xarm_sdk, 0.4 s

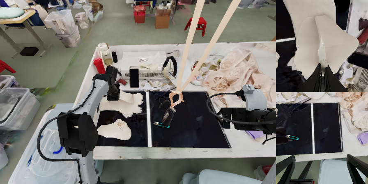R 278 -351 321, 50 -1 -87, 2 -100 2, 98. L 486 162 119, 29 0 -96, 96 0 29, 9. Camera 82 -24 716, 60 6 -80, 7 -100 -3
right.set_servo_cartesian([278.5, -351.4, 320.5, 178.4, -30.1, 1.9])
right.set_gripper_position(849)
left.set_servo_cartesian([486.1, 162.4, 119.4, 163.0, 0.2, 89.7])
left.set_gripper_position(76)

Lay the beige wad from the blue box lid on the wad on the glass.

right.set_servo_cartesian([278.4, -351.3, 320.6, 178.4, -30.1, 1.9])
right.set_gripper_position(850)
left.set_servo_cartesian([455.7, 164.2, 96.3, 159.0, 0.2, 90.7])
left.set_gripper_position(0)
